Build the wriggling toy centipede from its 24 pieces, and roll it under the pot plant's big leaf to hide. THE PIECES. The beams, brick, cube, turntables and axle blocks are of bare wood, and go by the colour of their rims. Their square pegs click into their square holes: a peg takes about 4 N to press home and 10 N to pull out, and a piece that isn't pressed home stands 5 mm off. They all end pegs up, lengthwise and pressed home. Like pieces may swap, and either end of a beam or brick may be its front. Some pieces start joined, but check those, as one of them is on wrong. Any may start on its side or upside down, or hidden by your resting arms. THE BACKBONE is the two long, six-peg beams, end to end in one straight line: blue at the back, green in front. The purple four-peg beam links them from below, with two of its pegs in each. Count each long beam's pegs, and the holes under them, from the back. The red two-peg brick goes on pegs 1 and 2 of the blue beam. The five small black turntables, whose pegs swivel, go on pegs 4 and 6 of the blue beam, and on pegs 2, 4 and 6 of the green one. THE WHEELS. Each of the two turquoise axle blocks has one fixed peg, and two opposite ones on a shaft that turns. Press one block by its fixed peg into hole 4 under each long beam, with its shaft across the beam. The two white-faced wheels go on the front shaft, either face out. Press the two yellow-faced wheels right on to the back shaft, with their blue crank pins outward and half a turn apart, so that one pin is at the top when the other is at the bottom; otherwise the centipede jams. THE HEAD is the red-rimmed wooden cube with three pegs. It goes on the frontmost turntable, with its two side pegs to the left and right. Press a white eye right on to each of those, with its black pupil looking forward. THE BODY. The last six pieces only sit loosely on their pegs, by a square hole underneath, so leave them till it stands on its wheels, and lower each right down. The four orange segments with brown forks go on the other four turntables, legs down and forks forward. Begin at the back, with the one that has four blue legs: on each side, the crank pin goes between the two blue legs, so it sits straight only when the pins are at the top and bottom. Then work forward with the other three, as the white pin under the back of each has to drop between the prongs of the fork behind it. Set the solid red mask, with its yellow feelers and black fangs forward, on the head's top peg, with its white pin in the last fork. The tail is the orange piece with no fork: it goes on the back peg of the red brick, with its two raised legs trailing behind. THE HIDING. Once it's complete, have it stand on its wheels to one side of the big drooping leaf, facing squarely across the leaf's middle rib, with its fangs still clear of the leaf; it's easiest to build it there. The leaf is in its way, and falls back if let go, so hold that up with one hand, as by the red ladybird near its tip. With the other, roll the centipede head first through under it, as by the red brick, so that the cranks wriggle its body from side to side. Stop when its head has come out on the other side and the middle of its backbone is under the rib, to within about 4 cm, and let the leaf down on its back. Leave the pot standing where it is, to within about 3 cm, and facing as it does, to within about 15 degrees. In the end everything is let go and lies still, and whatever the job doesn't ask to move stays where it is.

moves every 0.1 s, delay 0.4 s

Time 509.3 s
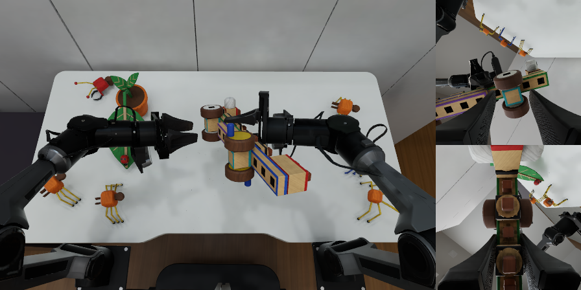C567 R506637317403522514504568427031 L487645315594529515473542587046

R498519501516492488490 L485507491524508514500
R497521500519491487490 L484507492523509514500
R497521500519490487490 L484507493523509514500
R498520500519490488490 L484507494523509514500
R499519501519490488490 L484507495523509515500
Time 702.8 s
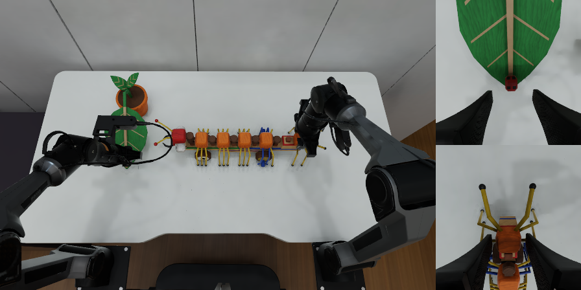C567 R563687332499600499498499400049 L431688315499598522600502496055

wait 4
R500487500501498500500 L500500500500500500493
R500475500501495501500 L500500500500500500493
R499472499500488502500
R498474499500481503500
R497480500501477504500
R497483502503476504500
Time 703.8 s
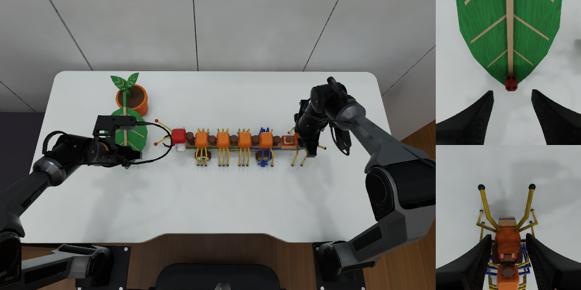C567 R563685332499600499500499400049 L431688315499598522600502496049

R497485504504475504500
R497485505505475504500
R497486505505475503500
R497486505506476503500
R497487505506476503500
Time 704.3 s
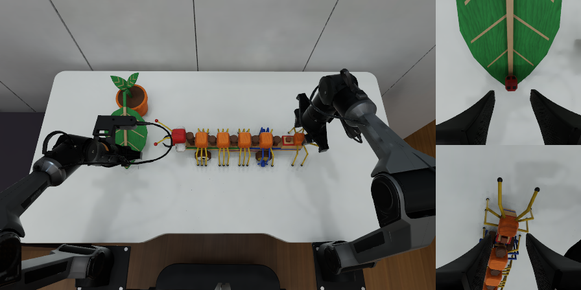C567 R562677332494600499529501404049 L431688315499598522600502496048

R498488505506476503500
R497488505506475503500
R497489504506475502500
R498489504506475502500
R498489503506475502500
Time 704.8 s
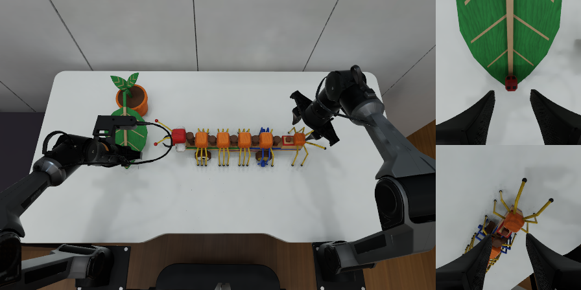C567 R561674334489599502559508420049 L431688315499598522600502496048

R498490503507475502500
R498491503507476501500
R498491503507476501500
R498492503507476501500
R498492503507475501500
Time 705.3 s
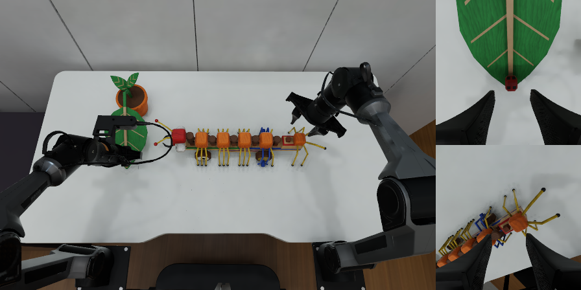C567 R560671335484599504583515446049 L431688315499598522600502496048

R498492503507475501500
R498492503507475501500
R498493502507476502500
R498493502508476502500
R498494501508475501500
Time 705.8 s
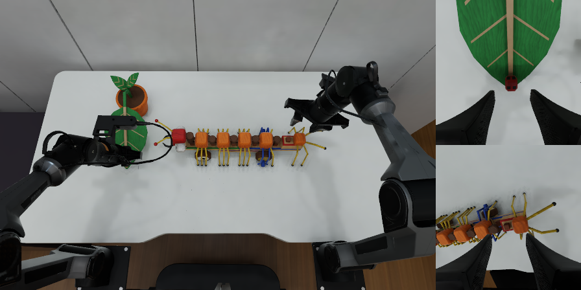C567 R559670335481598505596519478049 L431688315499598522600502496048

R497495501508475501500
R497497500507475501500
R498498499507476501500
R498499499507476501500
R497500498507476501500
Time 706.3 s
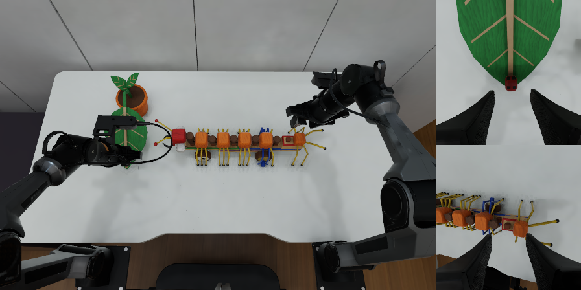C567 R558668335477597505597522514049 L431688315499598522600502496048

R497501497507476502500
R497502496506476502500
R497503497507476502500
R497504497507475502500
R497505496507475502500
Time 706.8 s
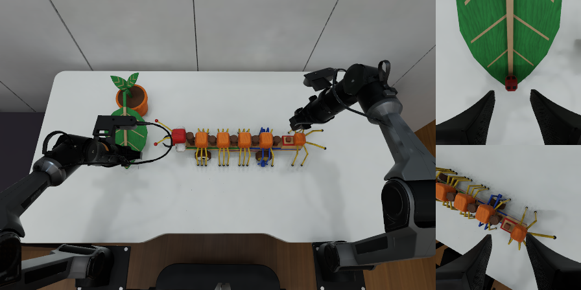C567 R557668335473596505586521547049 L431688315499598522600502496048

R497506496507476502500
R496508496506476503500
R496509496506476503500
R496511496506476503500
R496514495506476504500
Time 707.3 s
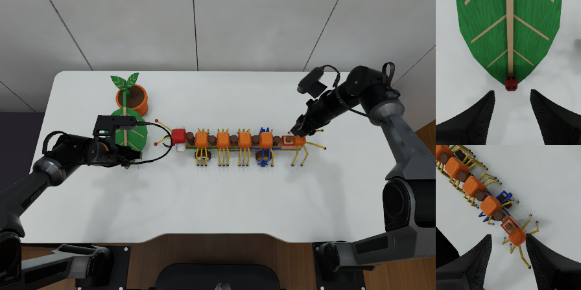C567 R556669333469595504563518575049 L431688315499598522600502496048

R496515496506477504500
R496517499508478504500
R496517501509480503500
R497514502507485503500
R498513502505489502500
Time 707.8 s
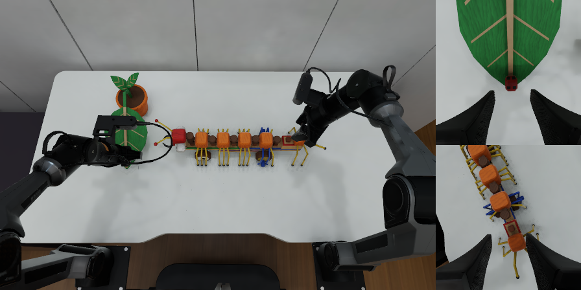C567 R555672330463593500533513593049 L431688315499598522600502496048

R499512502504492502500
R499513502504493502500
R499513502504493501500
R499513502504493501500
R499511501503494501500
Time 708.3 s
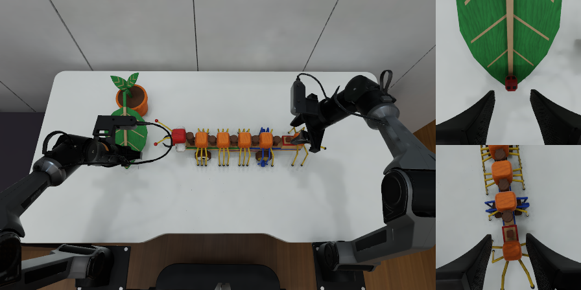C567 R554677330460591500511505599049 L431688315499598522600502496048

R499508501501497501500
R499506500
R499504500
R499504500
R499504500
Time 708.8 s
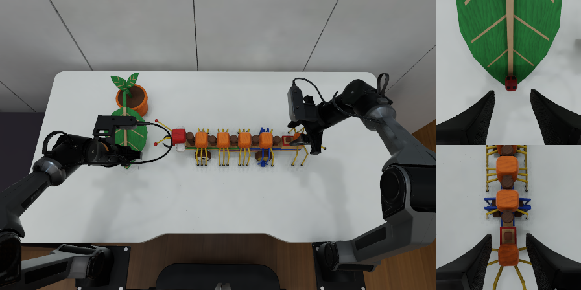C567 R554680331458591501501500600049 L431688315499598522600502496048

R499504500
R499504500
R499504500
R500503500
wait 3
R497509499500500501496 L501508502500499500500
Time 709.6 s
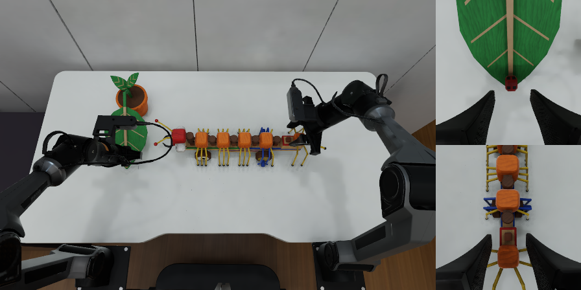C567 R553681331458591501502500600049 L431688315499598522600502496048

R495515499499500501500 L502514503500498500500
R495516499 L502517503500497500500
R494514500 L502519500
R494512500 L502519498
R493510500 L502518497
R494507500 L501514496
